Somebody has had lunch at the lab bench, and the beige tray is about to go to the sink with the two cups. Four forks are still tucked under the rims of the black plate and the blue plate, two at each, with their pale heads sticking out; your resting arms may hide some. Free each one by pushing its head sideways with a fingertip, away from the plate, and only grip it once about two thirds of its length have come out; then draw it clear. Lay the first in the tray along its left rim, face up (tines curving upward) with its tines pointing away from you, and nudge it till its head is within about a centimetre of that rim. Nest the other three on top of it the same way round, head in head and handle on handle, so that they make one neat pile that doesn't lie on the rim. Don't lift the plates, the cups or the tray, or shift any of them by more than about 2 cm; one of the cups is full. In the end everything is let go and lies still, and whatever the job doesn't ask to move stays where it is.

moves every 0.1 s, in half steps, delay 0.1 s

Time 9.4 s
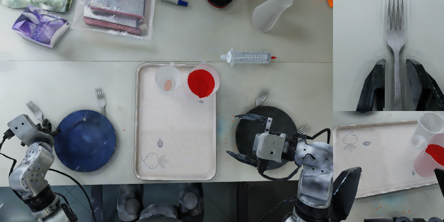C586 R544634245424558529526486595082e580618188 L408680249464577553582499557021e435646187

hold
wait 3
L498498502500496500500
L498498504
L498498504502496500479
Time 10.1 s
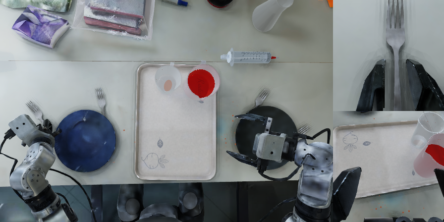C586 R544634245424558529526486595082e580618188 L408680250464577552582499558021e435646187

L496498502502496500479
L496496502502496500491
L496496502
L496496502
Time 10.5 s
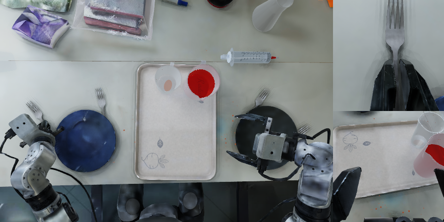C586 R544634245424558529526486595082e580618188 L408681250463577552581499559005e435647187

L498498502
L485496489
L473494476
L464492466
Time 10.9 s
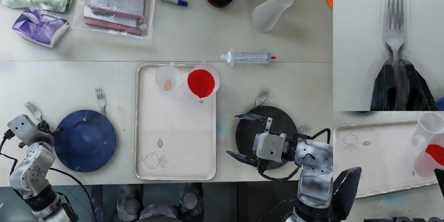C586 R544634245424558529526486595082e580618188 L407680249462577551580499560005e435646187

L464490464
L483472479500510498496
L502456494500518498496
L537454514500530496496
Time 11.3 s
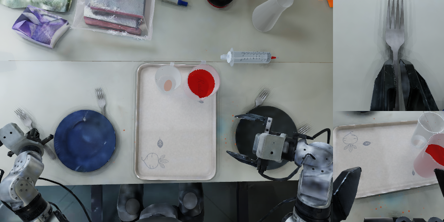C586 R544634245424558529526486595082e580618188 L401677244463577552581500558005e431645183

L563462526500536496496
L551478519500526496496
L557490517498522498496e492490502
L565494520500520500496e496494502
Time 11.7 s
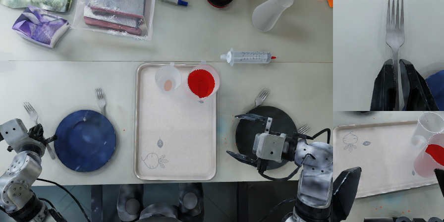C586 R544634245424558529526486595082e580618188 L409671247474577558590498544005e430642185

L582494529502524498496
L565498520500518498496
L563498520500516498496
L567498518500516498496e507502514
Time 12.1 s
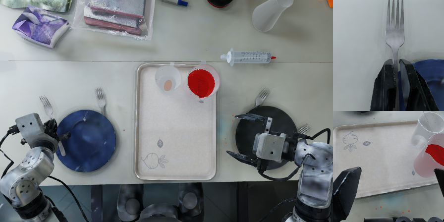C586 R544634245424558529526486595082e580618188 L420670251480577561594497534005e430642187

L583500523500518498496e509502517
L563498518500514498496
L567498518500512498496
L571500518500512498496
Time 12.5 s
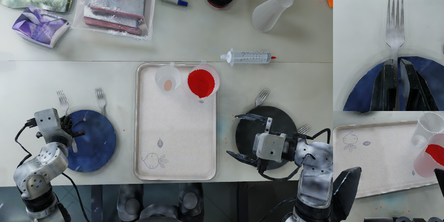C586 R544634245424558529526486595082e580618188 L431670255486577562597497525005e432643190

L587500523502514498496
L559500515500510500496e513502517
L561500514500510500496e513500517
L569500516500508500496
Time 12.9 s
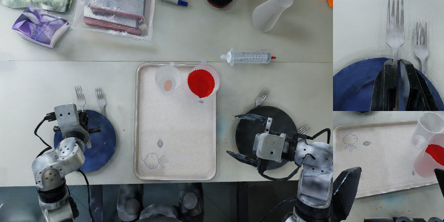C586 R544634245424558529526486595082e580618188 L443670258490576564598498519005e438645194

L589502519500510496496
L563502514500508498496
L559504511500508500496
L565506514500508502496
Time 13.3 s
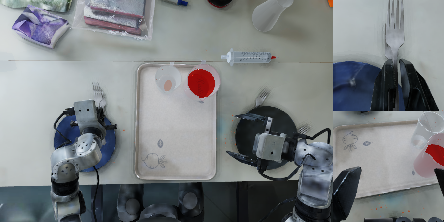C586 R544634245424558529526486595082e580618188 L455670261495576565599496513005e442646198

L581506519500508502496
L555504513
L557508511500506502496
L565508514500506502496
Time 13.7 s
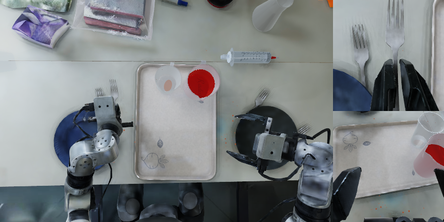C586 R544634245424558529526486595082e580618188 L467670263497576565599496509005e449646202

L579508517500508502496
L557506511500506502496
L548510507500506504496
L546510507500506504496
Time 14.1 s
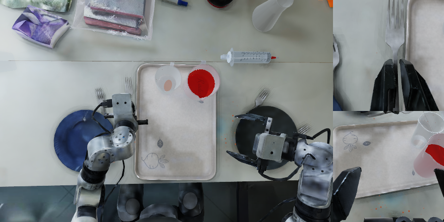C586 R544634245424558529526486595082e580618188 L477672265499576565600496506005e455646204

L548508507500506502496
L542506506
L528504504
L524504503500504502496
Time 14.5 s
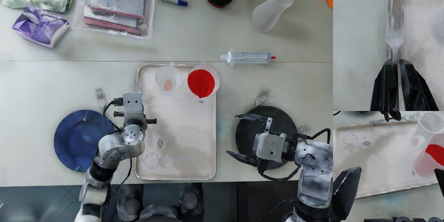C586 R544634245424558529526486595082e580618188 L484673266499577564600498504005e459646206

L522504501
L524506499500506502496
L524506499
L524506499500506502496
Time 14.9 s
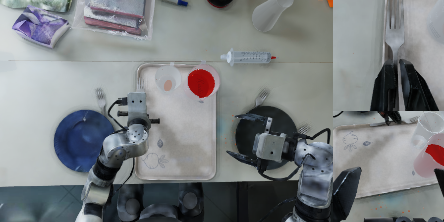C586 R544634245424558529526486595082e580618188 L486675266500577564600498502005e460646206

L522504501
L516500501
L512498501
L510496503
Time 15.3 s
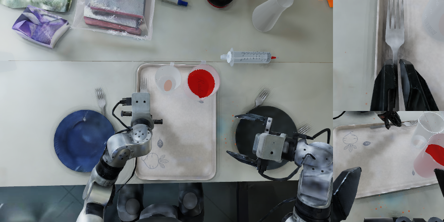C586 R544634245424558529526486595082e580618188 L488676266500578563600499501005e461646206

L510496503
L510496503
L510496501
L506496500
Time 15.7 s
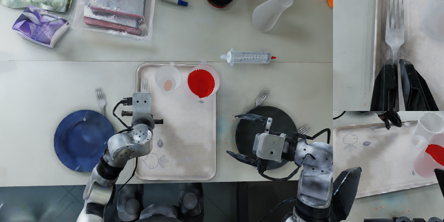C586 R544634245424558529526486595082e580618188 L488676266500577563600499500005e461645206

hold
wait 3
L498508500502498500496
L492516498
L492516498
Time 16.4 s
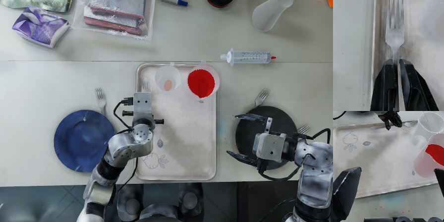C586 R544634245424558529526486595082e580618188 L489676266500577564600499500005e461646206

L496514498
L496512500
L496514498
L494514496
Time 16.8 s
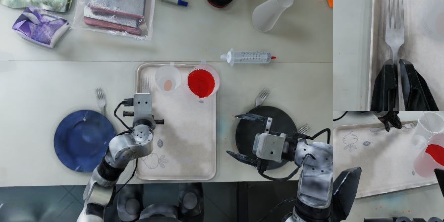C586 R544634245424558529526486595082e580618188 L489677266501576565600499500005e461646205

L494512496
L494510498498496502514
L496510498498496502511
L494510498498498502508
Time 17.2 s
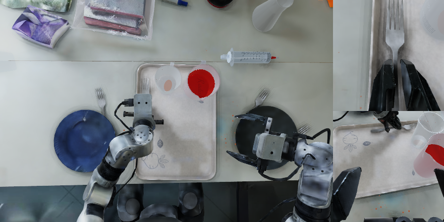C586 R544634245424558529526486595082e580618188 L489678266500576565600499501011e461646205

L496506498
L498506498
L498504498
L496486498
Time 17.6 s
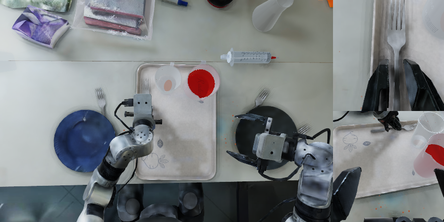C586 R544634245424558529526486595082e580618188 L489679266500576565600499501015e461646205

L494464500498498500500
L467460508500494498523
L441466517500490496523
L425476520500488496513
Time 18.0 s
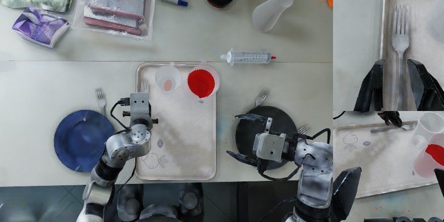C586 R544634245424558529526486595082e580618188 L485675266497577564600500504029e460646206

L423482518500484498500
L423484518502484498500
L425488516502484496500
L443492511500488496500
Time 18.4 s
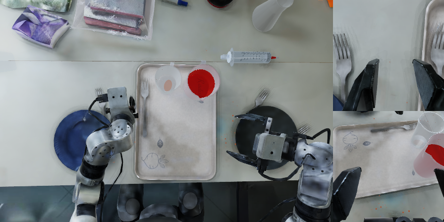C586 R544634245424558529526486595082e580618188 L468672270490576564599501515036e453644206

L454496505498490496500
L458498504498490498500
L456496505500490498500
L466498504500492498500
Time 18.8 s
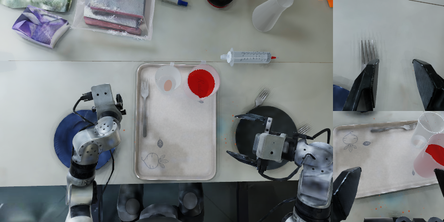C586 R544634245424558529526486595082e580618188 L462672271487577563598501520036e450643206

L470498502500494498500
L476496503500494498500
L478496503500494498500
L480498503
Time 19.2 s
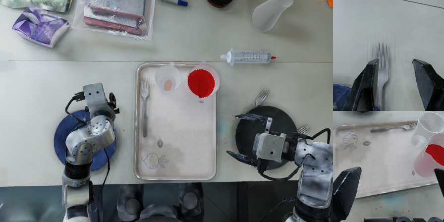C586 R544634245424558529526486595082e580618188 L457672271484577562597501523036e448642206

L480496503500496496500
L478496503
L486496503500496498500
L492498502
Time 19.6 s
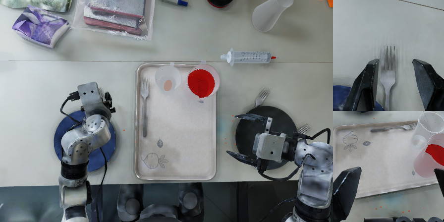C586 R544634245424558529526486595082e580618188 L454672271484577562597500525036e446642206

hold
L496496502
L498496502
L498496502
L498496502
L498496502
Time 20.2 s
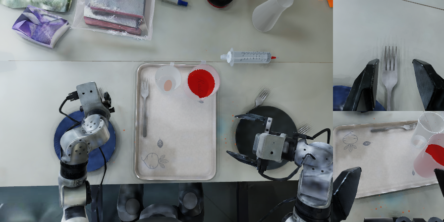C586 R544634245424558529526486595082e580618188 L454672271484577562597500526036e446642206

hold
hold
hold
hold
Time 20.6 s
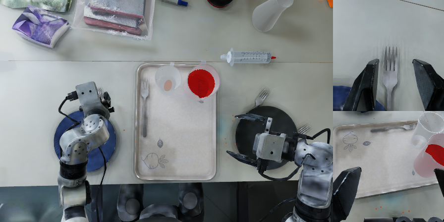C586 R544634245424558529526486595082e580618188 L453671271484577562597499526036e446642206

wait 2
L500514500500502500500
L498528500500506500500
L498540500500506500500
L494544498
L496540498
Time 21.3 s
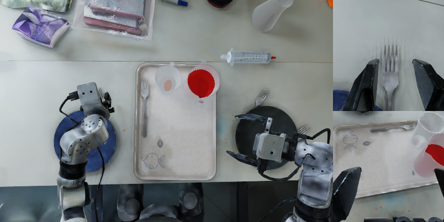C586 R544634245424558529526486595082e580618188 L454676272487577562597498523036e445642205

L496534498500502504500
L512522501500508504500
L528514502500516502500
L544508501498528502500
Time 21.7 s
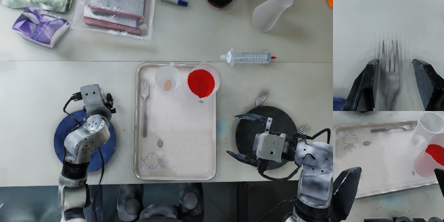C586 R544634245424558529526486595082e580618188 L455680272488577563598498521036e445643204

L556502501500538502500
L560502497500544502500
L560504495500546502500
L561502491500546502494
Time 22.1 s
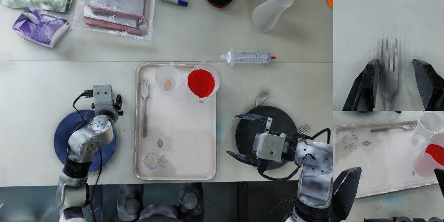C586 R544634245424558529526486595082e580618188 L463680272502577564600498500036e445641205

L559502489500546504494
L551504485500540502500
L545504485500536502500
L535502488500526502500
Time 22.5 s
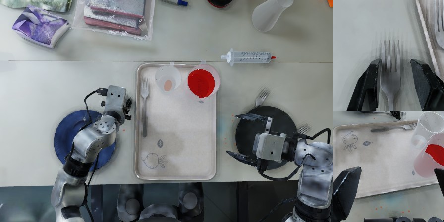C586 R544634245424558529526486595082e580618188 L472680271518577561597498475031e444639207

L526500494502518502500
L505500484502510502500
L487500477
L480500465
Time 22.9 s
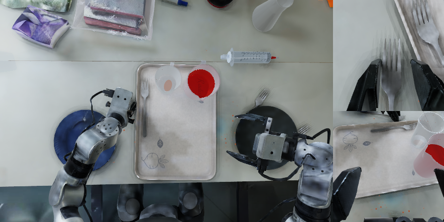C586 R544634245424558529526486595082e580618188 L475680268523577559594499466031e443639206

L484498463
L490498465
L494498472
L493498478
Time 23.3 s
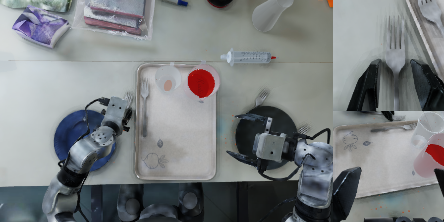C586 R544634245424558529526486595082e580618188 L472681262523577559594500465031e439641201

L493498480
L493500482
L495500484
L495500486500498498489
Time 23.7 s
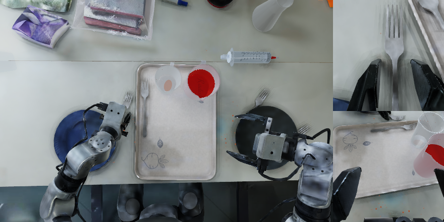C586 R544634245424558529526486595082e580618188 L471680259523577559593499464031e437641199

L493502484500498498489
L495502488498498498493
L496500494
hold
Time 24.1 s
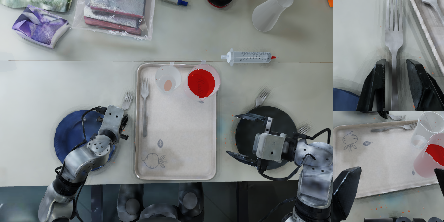C586 R544634245424558529526486595082e580618188 L471680257523577559594499465021e436642197

hold
hold
hold
hold
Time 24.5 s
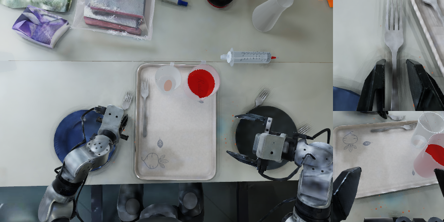C586 R544634245424558529526486595082e580618188 L470680257523577559594498465021e436642197

hold
hold
L500502498500500500479
L500502498500500500479
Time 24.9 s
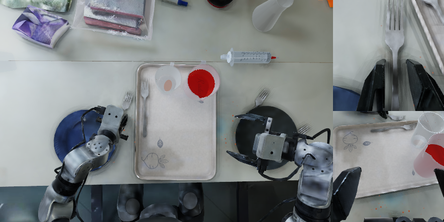C586 R544634245424558529526486595082e580618188 L470680257523577559594498465015e436642197

L500500500500500500491
hold
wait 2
L500494500506500498496
L498488500510500497496
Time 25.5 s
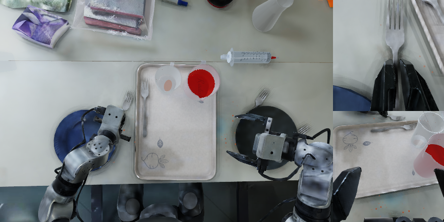C586 R544634245424558529526486595082e580618188 L470680257524577559594498465005e436642196

L498476500520500493496
L496466504529500492496
L508464506529500492496
L518466509522500493496
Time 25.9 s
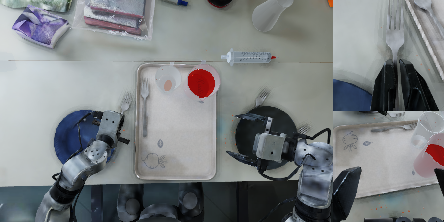C586 R544634245424558529526486595082e580618188 L470678256526570566594497465005e434643192

L533476512514500495496
L541486510508500498496
L547490511
L546490507
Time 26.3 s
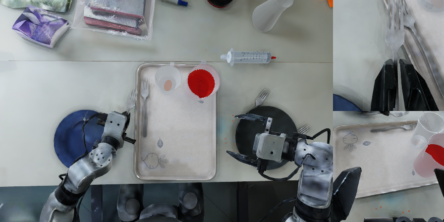C586 R544634245424558529526486595082e580618188 L478673258529563572594497465005e437645193

L528468504
L512446499
L502426496
L504420496
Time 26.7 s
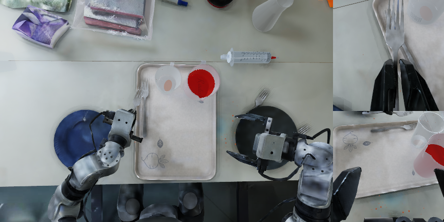C586 R544634245424558529526486595082e580618188 L480667260527563573594499466005e440645197

L504448494
L504476494
L502496496
L504498500
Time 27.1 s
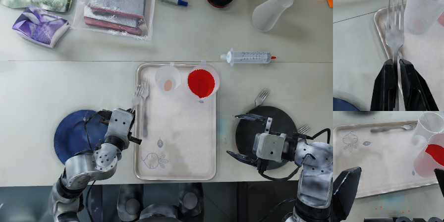C586 R544634245424558529526486595082e580618188 L480659259528563572594498465005e441642201

L504498500
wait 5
L502502506498494498496e506500504
L505508522492482498496e521500515
L508520539484466495496e540500530
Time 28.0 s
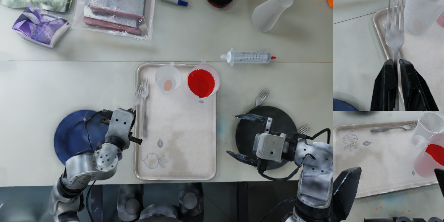C586 R544634245424558529526486595082e580618188 L481659260527563572594498466005e442642202

L510534543476454499496e554496537
L506546532472450504496e558494535
L503546518471456510496e554490531
L498536508479468511496e537492520
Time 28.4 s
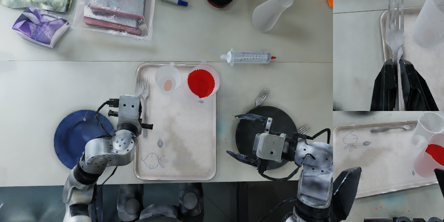C586 R544634245424558529526486595082e580618188 L484663266510572569599495490005e450641208

L496520502488482507496e518496509
L496508500496492504496
hold
hold
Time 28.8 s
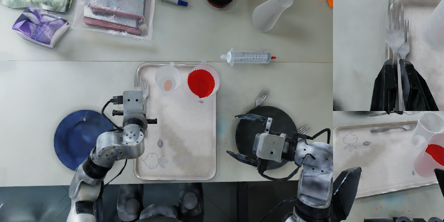C586 R544634245424558529526486595082e580618188 L484666266500577564600499501005e454641210

hold
L500512500
L500520500
L498522498
L496522500
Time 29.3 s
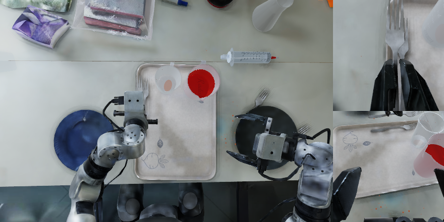C586 R544634245424558529526486595082e580618188 L484668266501577564600499501005e454641209

L496520502
L496522502
L496522502
L496522502
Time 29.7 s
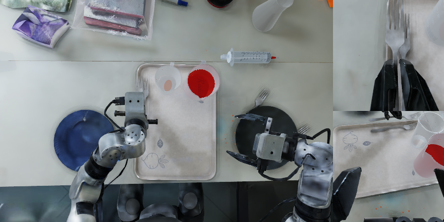C586 R544634245424558529526486595082e580618188 L484671266501577564600498501005e454642208

L496520500
L496514500
L496508500
L496504500
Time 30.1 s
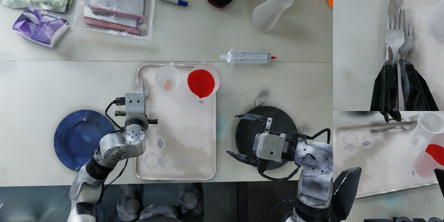C586 R544634245424558529526486595082e580618188 L484673266500577564600499501005e454643208

L496504500
L496504500
L496502500
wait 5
R502504502500506498500 L512504501
R504508504498512496500 L524508499
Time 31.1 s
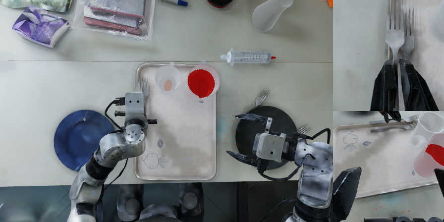C586 R544635245425559530527486595082e580618187 L484674266500577564600499501005e455643208

R512512509496524494500 L526510500
R517514513496532492500e507474476 L526508501
R523516513495540490500e508472472 L516506503
R519512513494540492500 L508506502
